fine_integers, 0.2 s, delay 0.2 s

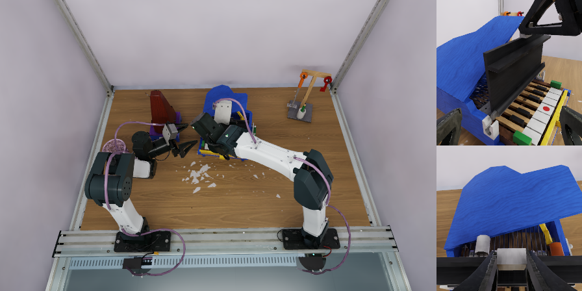R 390 0 226, 86 -15 -48, -15 -99 5, 22. L 361 134 170, 44 -90 0, -90 -44 2, 79. Camera -146 26 968, 50 0 -87, -1 -100 -1
39010,18,22574,26004,-1532,15318,2175,36144,13386,16977,15420,-9410,15283,7930

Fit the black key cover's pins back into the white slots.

39135,-177,21546,25970,-1561,15329,0,36128,13387,16954,15411,-9418,15277,7998
